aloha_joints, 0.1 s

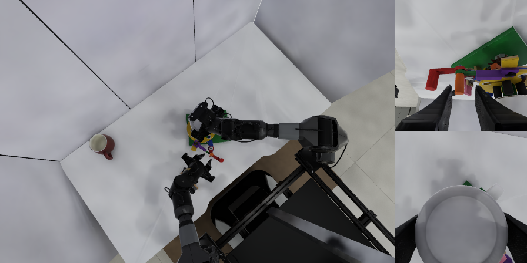R joints 47 114 -96 -21 53 42, 388 -1 193, 48 10 -87, 21 -98 0, 93. L joints -22 92 -48 -55 40 -81, 269 76 139, 11 -63 -77, 98 19 -1, 28. Camera 240 140 1022, 15 -12 -98, -63 -78 0
[-0.391, 1.609, -0.836, -0.966, 0.696, -1.415, 0.28, 0.823, 1.991, -1.676, -0.369, 0.930, 0.740, 0.94]

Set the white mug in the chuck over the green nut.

[-0.391, 1.609, -0.836, -0.966, 0.696, -1.415, 0.28, 0.827, 1.989, -1.653, -0.390, 0.906, 0.769, 0.82]
